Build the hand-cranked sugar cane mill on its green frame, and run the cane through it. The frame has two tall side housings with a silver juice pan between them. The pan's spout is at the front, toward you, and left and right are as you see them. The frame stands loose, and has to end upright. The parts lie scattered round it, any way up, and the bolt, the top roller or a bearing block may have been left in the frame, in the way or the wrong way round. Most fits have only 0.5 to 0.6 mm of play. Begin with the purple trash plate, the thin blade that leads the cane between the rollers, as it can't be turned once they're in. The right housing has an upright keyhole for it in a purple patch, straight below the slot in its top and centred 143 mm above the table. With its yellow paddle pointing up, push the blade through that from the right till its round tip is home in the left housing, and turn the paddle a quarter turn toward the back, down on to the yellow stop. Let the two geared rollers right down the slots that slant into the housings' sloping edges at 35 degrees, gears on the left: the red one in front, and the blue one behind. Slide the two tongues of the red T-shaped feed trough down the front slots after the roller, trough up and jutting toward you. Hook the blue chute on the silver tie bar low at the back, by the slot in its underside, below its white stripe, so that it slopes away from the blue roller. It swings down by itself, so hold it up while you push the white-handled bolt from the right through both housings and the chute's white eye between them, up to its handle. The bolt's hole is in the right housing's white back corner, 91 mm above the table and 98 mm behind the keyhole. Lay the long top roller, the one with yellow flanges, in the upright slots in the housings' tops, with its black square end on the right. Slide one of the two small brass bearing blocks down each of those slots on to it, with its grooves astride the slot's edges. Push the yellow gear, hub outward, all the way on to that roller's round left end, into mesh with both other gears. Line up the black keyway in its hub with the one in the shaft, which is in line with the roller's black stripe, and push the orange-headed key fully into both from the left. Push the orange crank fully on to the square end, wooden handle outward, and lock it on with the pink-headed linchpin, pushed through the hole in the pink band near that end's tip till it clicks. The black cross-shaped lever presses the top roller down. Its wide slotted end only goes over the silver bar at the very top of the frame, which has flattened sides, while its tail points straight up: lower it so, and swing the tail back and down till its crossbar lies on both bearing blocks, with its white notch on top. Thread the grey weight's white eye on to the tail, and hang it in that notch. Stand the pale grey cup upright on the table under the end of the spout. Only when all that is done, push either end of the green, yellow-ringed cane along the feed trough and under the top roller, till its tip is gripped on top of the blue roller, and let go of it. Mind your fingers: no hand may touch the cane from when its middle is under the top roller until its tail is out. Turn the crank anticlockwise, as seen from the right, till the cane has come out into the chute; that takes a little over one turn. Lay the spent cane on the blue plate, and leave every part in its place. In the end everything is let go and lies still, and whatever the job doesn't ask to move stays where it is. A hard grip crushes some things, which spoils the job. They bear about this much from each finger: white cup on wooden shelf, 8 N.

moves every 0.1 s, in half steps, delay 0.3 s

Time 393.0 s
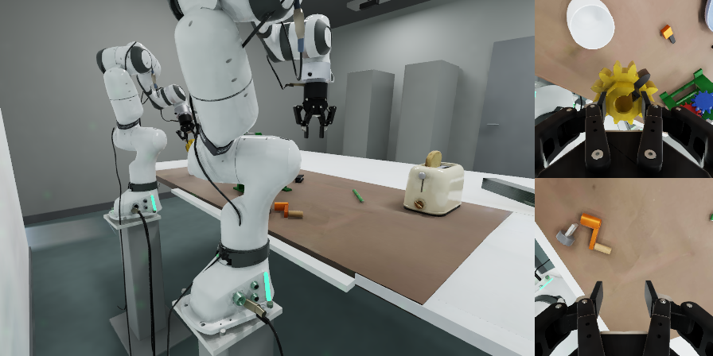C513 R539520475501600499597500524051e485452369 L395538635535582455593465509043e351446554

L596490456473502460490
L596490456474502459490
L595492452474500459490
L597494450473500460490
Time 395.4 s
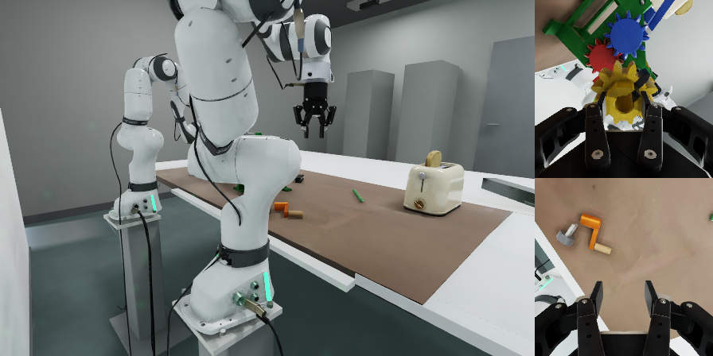C513 R539520475501600499597500524051e485452369 L457539596557507418564434539043e370450582

L528492495497488485490
L527494496497488485490
L523494501497488485490
L519494506500486486490
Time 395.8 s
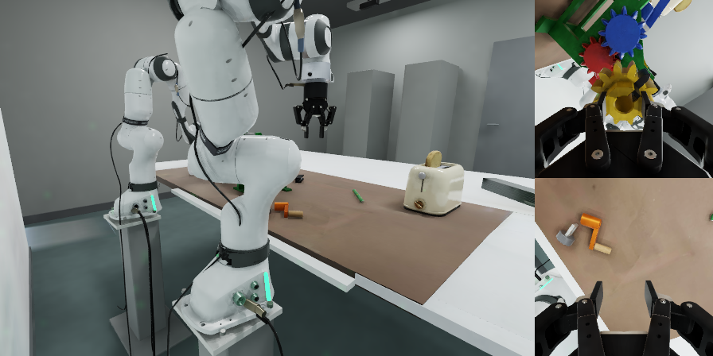C513 R539520475501600499597500524051e485452369 L459538594557505418563434540043e371450582

L517494510500486486490
L515494511500486486490
L515494511498486487490
L511496509499488488490
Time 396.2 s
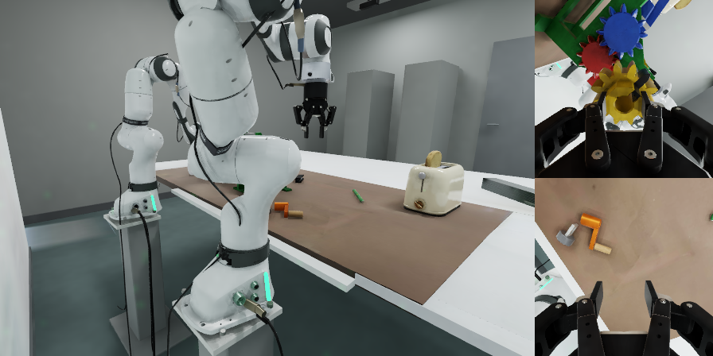C513 R539520475501600499597500524051e485452369 L460538592556504418563434540043e372450583

L507498507500490493490
L503500508501494497490
L500500507
L499498506
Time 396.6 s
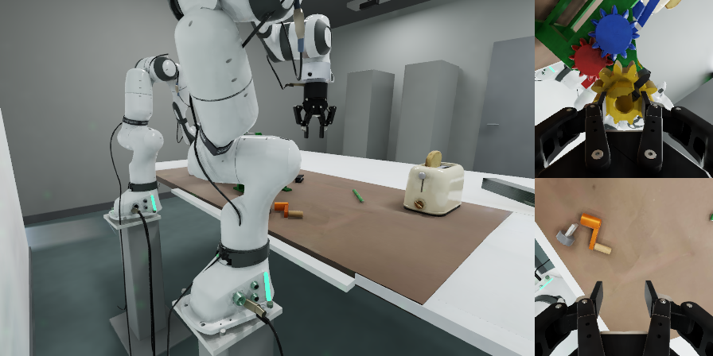C513 R539520475501600499597500524051e485452369 L462537592560501420558431543043e372450583

L499498503
hold
hold
hold
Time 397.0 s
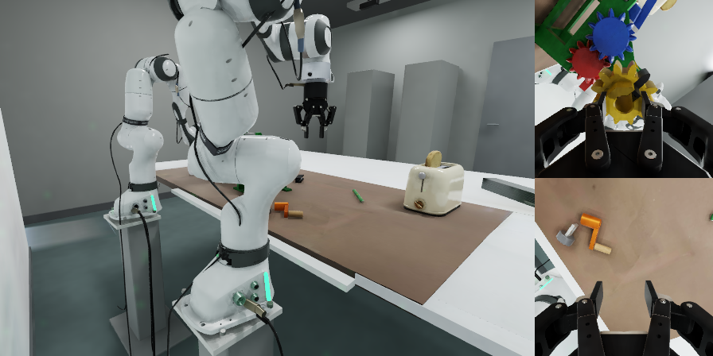C513 R539520475501600499597500524051e485452369 L462537593562500421557430544043e372450583

hold
L501498497492500513490
L502498496481500525490
L502496496472502536490
L502496496466502543490
L502496496465500544490
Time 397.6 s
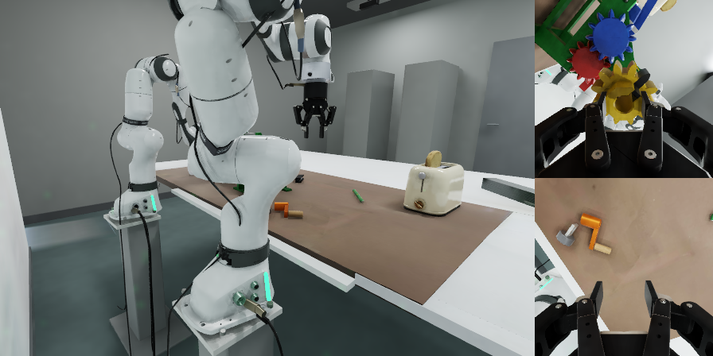C513 R539520475501600499597500524051e485452369 L462538593562500421558432545043e372450583

L502496496463500545490
L504496495463500545490
L504496495463500545490
L502496496472500534490
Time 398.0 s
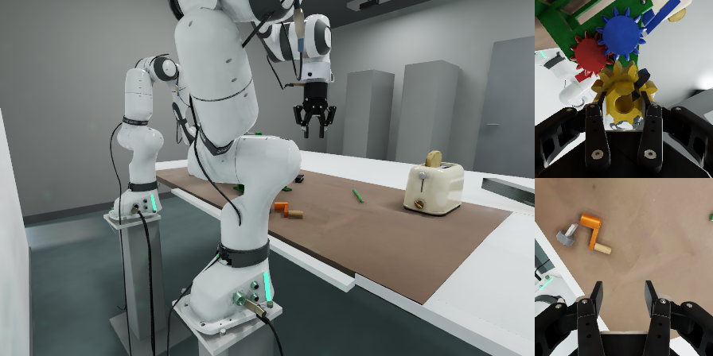C513 R539520475501600499597500524051e485452369 L462538593561500421568448552043e372450583

L501498497483500521490
L499498498491500511490
L499498498493500507490
L499498498495500506490
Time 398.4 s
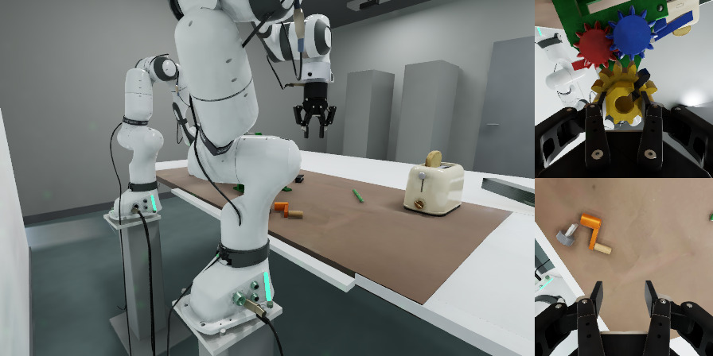C513 R539520475501600499597500524051e485452369 L463537592561500421576473559043e372450583

L499498498495500506490
L499498498495500503490
hold
hold
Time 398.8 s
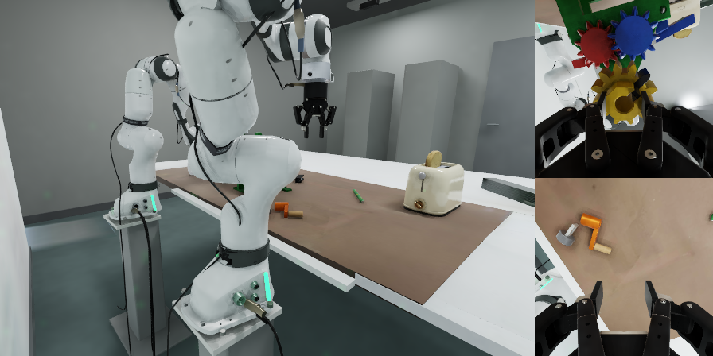C513 R539520475501600499597500524051e485452369 L463537592561500421577476560043e372450583

hold
hold
hold
L504496495499502503490
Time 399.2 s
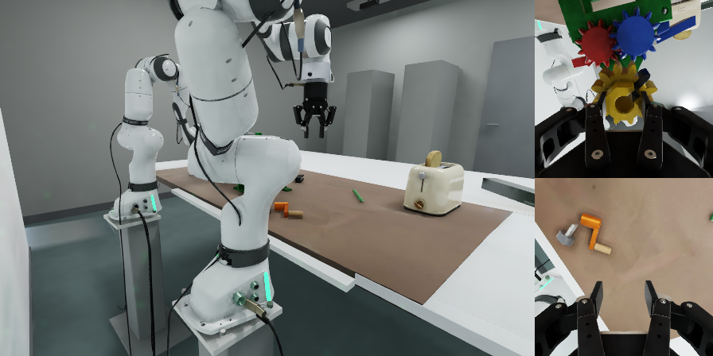C513 R539520475501600499597500524051e485452369 L463537592561499421577478560043e372450583

L508496490
L510496486
L513498484
L511498485
L511500485
L513500484
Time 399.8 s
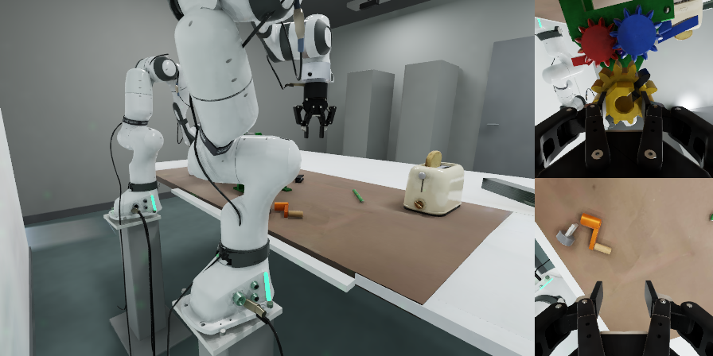C513 R539520475500600499597500524051e485452369 L464537591561499421577479560043e372450582

L512500482
L514500481
L514500478
L514500481
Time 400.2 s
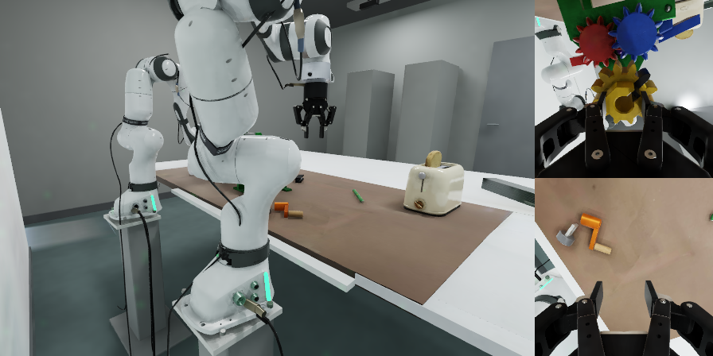C513 R539520475500600499597500524051e485452369 L465537590561498421577480560043e372450582

L514500478505500504490
L516500477505500504490
L514500478505500504490
L514500478507500503490
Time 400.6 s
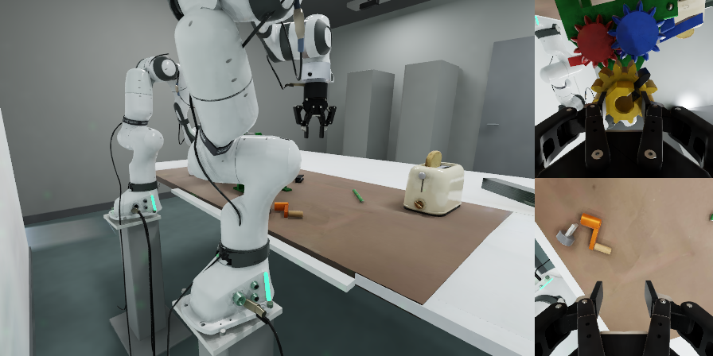C513 R539520475500600499597500524051e485452369 L466537588561498421578480560043e373450582

L514500478507498503490
L512500479507498503490
L512500479
L514500478
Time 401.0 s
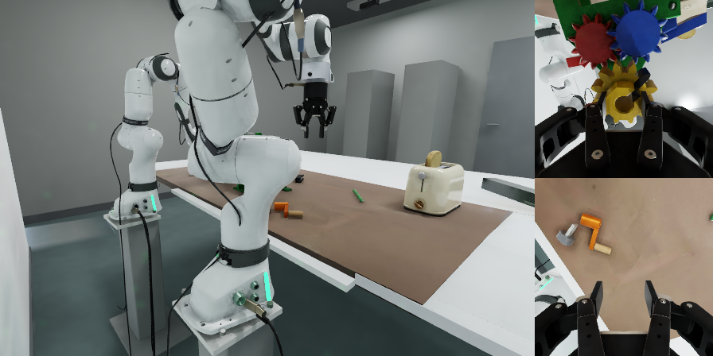C513 R539520475500600499597500524051e485452369 L468537586561498420578480560043e373450581

L512500479
L514500478
L514500478
L514500478
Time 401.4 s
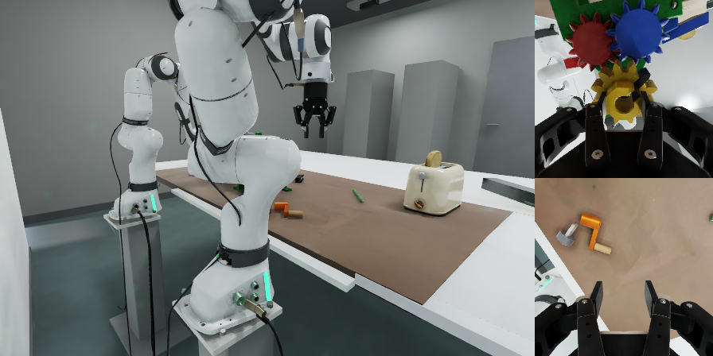C513 R539520475500600499597500524051e485452369 L470537584561499421577480560043e373450580

L516500477
L516500477
L514500478
L514500478
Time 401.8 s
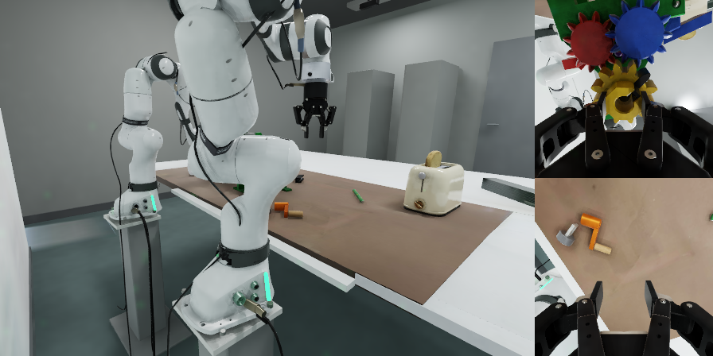C513 R539520475500600499597500524051e485452369 L471537582561499421577480560043e373449579

L514500478
L514500478
L513500477
L515500475506502501490
